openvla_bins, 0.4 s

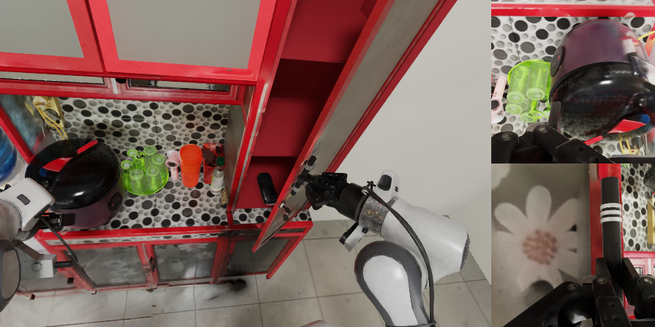R 147 38 715, -68 -34 65, -73 45 -52, 16. L -473 134 676, -22 15 96, -97 0 -23, 88. Camera 1095, 17 -61 -78

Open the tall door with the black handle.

158 148 119 132 115 110 0 128 128 128 128 128 128 255
